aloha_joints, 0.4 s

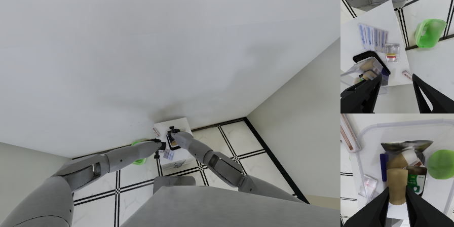R joints -23 -6 57 46 -56 -42 -21, 506 25 73, 16 12 -98, 29 -95 -6, 33. L joints 29 39 -83 -82 -83 -23 42, 413 150 126, 20 -2 -98, 9 100 -1, 71. Torso joints -65. Base. Camera 160 58 1074, 54 -1 -84, 0 -100 0
[0.498, 0.682, -1.442, -1.428, -1.457, -0.394, 0.741, 0.79, -0.406, -0.106, 0.988, 0.797, -0.979, -0.726, -0.367, 0.37, -0.065, 0.000, 0.000, 0.000]

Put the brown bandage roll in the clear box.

[0.500, 0.643, -1.460, -1.378, -1.479, -0.399, 0.721, 0.80, -0.413, -0.109, 0.993, 0.789, -0.975, -0.724, -0.350, 0.31, -0.065, 0.000, 0.000, 0.000]
